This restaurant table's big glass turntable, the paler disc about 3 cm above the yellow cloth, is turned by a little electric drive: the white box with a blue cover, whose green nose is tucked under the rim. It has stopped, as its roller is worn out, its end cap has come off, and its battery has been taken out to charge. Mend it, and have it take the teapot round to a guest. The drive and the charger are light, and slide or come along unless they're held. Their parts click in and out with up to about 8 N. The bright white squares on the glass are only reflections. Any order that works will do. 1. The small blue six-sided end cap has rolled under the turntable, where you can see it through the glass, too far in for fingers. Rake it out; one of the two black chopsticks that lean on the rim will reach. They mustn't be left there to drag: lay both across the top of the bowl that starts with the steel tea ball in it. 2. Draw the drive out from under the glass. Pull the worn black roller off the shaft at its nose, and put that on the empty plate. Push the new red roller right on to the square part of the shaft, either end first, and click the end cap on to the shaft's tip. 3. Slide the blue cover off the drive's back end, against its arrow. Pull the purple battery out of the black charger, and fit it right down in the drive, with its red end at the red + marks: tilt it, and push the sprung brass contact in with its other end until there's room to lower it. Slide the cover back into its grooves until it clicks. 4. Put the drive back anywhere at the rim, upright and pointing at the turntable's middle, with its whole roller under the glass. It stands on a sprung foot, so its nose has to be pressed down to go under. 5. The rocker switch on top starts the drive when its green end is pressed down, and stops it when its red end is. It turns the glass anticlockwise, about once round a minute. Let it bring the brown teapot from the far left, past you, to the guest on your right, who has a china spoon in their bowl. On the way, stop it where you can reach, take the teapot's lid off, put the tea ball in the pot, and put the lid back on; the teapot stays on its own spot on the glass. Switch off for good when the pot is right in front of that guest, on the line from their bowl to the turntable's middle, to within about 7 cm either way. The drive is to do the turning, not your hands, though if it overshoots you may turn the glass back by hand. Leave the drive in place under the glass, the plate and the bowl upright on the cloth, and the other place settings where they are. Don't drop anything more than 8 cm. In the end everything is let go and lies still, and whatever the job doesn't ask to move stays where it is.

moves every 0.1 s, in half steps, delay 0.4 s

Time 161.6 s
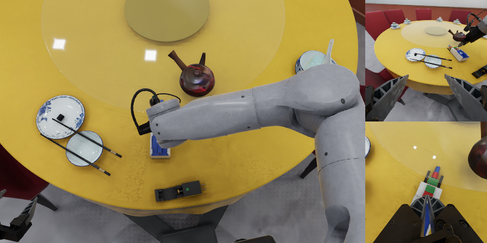C568 R484698331485591538593500537000e566608304 L405668272518560578598499478081e428604157

hold
hold
hold
hold
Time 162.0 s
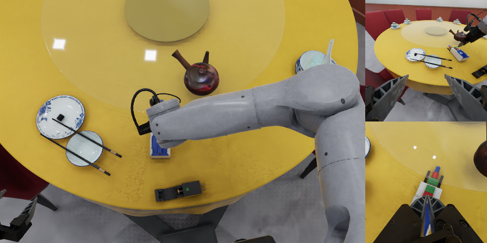C568 R484698331485591538593500537000e566608304 L405668272518560578598499478081e428604157

hold
hold
hold
hold
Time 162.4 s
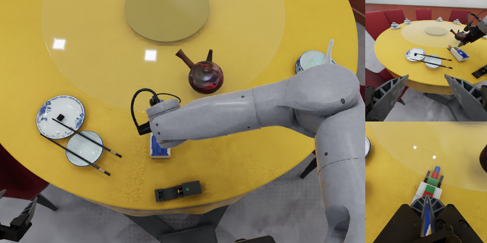C568 R484698331485591538593500537000e566608304 L405668272518560578598499478081e428604157

hold
hold
hold
hold
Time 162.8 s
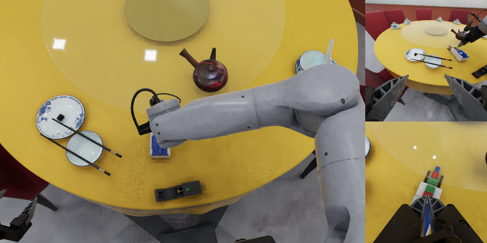C568 R484698331485591538593500537000e566608304 L405668272518560578598499478081e428604157

hold
hold
hold
hold
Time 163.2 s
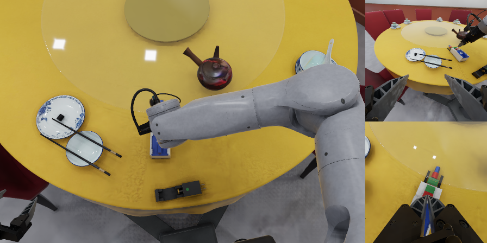C568 R484698331485591538593500537000e566608304 L405668272518560578598499478081e428604157

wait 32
R500504500
R500510500
R500514498
R498514498
R496510497
R496508497
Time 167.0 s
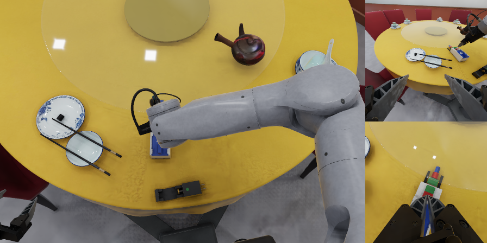C568 R484699332485591538593500537000e566608304 L405668272518560578598499478081e428604157

R498506498
R499504496
R499504496
R499504496
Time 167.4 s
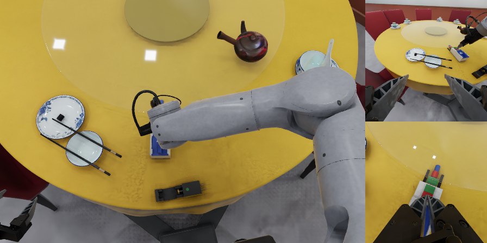C568 R484701332485591538593499537000e565609304 L405668272518560578598499478081e428604157

R499506496
R499506496
R499504496
R499504496
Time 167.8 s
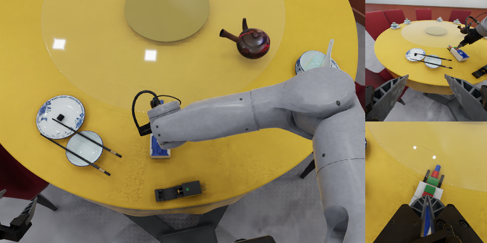C568 R484701332485591538593499537000e565609304 L405668272518560578598499478081e428604157

R501504496
R501504496
R501504496
R501506496
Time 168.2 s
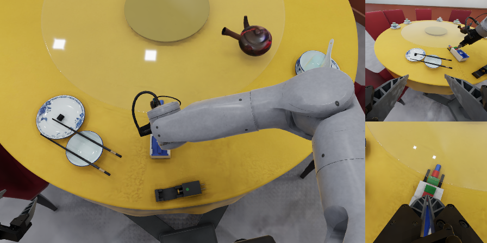C568 R484702332485591538593499537000e565610304 L405668272518560578598499478081e428604157

R499506496
R499506494
R501506494
R501504494
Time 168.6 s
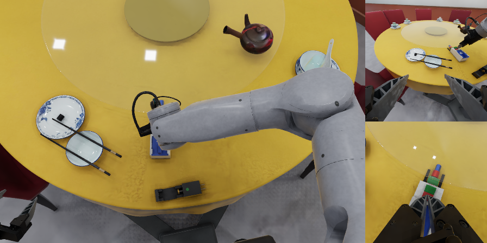C568 R484702332485591538593500537000e565610304 L405668272518560578598499478081e428604157

R501504496
R501504496
R501504494
R501504494
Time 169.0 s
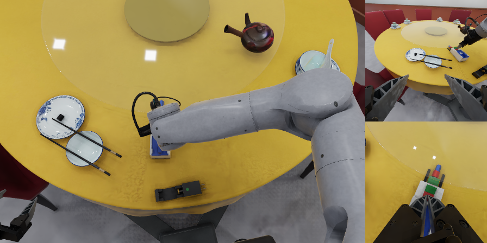C568 R484702332485591539593500537000e565610303 L405668272518560578598499478081e428604157

R503504496
R503504496
R501504494
R501504494
R503504496
R503504496
R501504494
R503486494
R503466494
R508434483
R512412471
R529412470503498505540
R546422478507498505540
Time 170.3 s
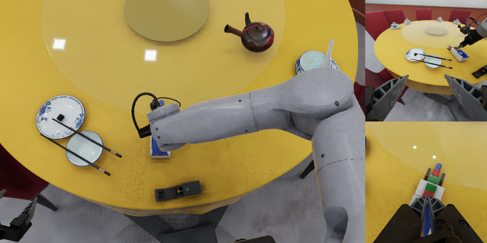C568 R484701330485591538593499538000e566609304 L405668272518560578598499478081e428604157

R581442496511498506540
R602456507517496508540
R625470514517498508539
R631474515517496510524
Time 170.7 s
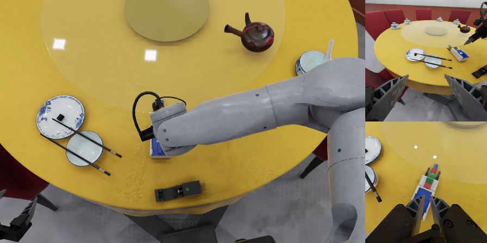C568 R488687323484591538592500539020e574603304 L405668272518560578598499478081e428604157

R637474516517498508508
R639476514517500508500
R637474516517500508500
R641476514517502508500
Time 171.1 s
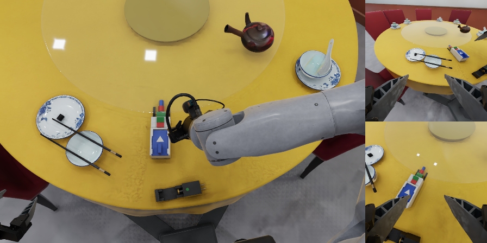C568 R510678324475584548589501545081e600596292 L405668272518560578598499478081e428604157

R641474516517502508500
R643476514517502508500
R643474516519502511500
R645478517517502508500
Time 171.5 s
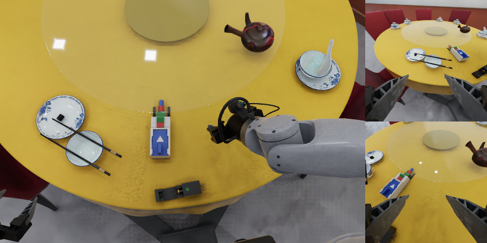C568 R532674325467577555587501550082e621593269 L405668272518560578598499478081e428604157

R633480515515504506500
R619482513515504506500
R583486510512502504500
R557490508508502501500
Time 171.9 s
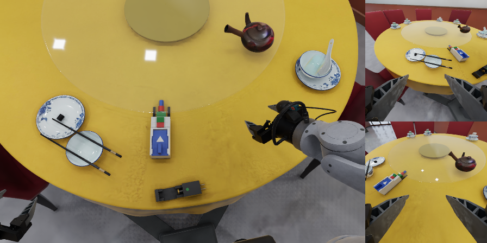C568 R557670327458567562584501555082e631592236 L405668272518560578598499478081e428604157

R525492508
R513496506
R503496505
R502494502
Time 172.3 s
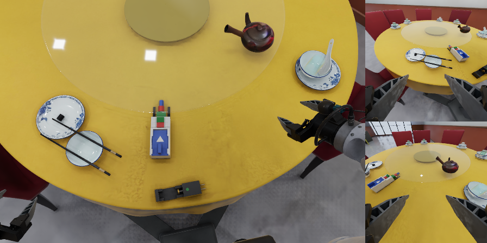C568 R576667328456559567584501555082e630591222 L405668272518560578598499478081e428604157

R502494502
R501496504
R499496504
hold
hold
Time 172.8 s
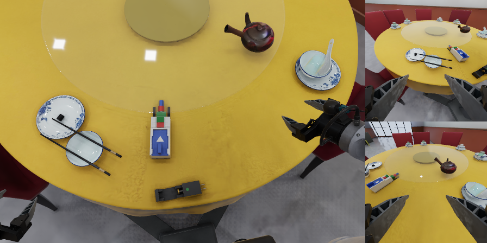C568 R578667329456558568584500554082e630591221 L405668272518560578598499478081e428604157

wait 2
R488502496498502498500
R477506493496504497500
R442514482492504499460
R419524474488508498460
R390528464484508498460
R376530460482510495460
R367528471482508495463
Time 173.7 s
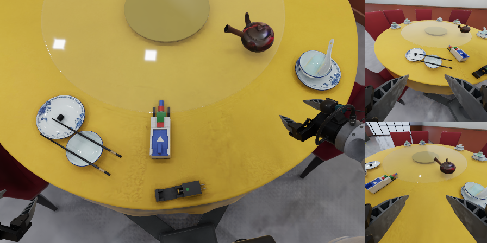C568 R576667328459560569586499552075e630591222 L405668272518560578598499478081e428604157

R365528483482506495480
R360528474484504496500
R355530457484504496500
R359534439482502495500
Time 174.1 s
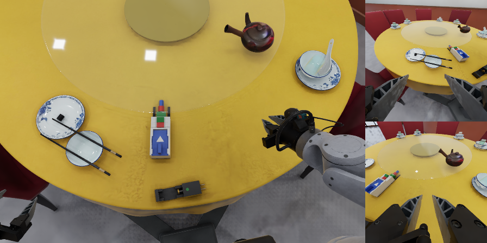C568 R554674323471570565592501540002e628593243 L405668272518560578598499478081e428604157

R362532434482502495500
R367534441482506495500
R364532450484506496500
R365532454484506496500
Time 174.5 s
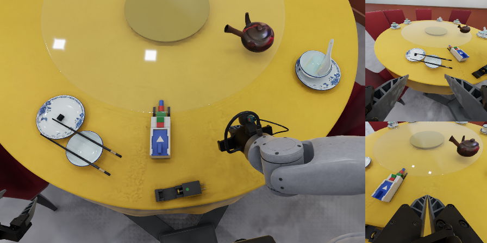C568 R533679318479577561595502531000e616595276 L405668272518560578598499478081e428604157

R367532455482508495500e334532545
R377532458484510498500e345518526
R381528469488508496500
R425540485492504497500
